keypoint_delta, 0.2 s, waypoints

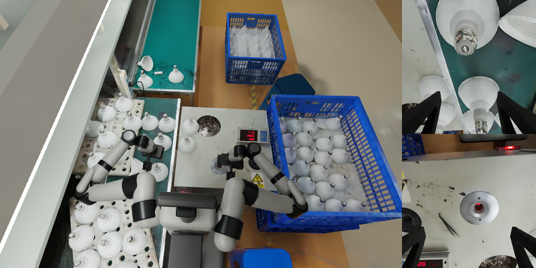R 179 1143 467, 0 100 -1, -100 0 9, 89. L -223 1134 529, 3 99 14, -98 0 19, 58. Camera 1354, 2 86 51, 100 -2 0

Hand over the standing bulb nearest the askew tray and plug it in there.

L497514465495502496504501495
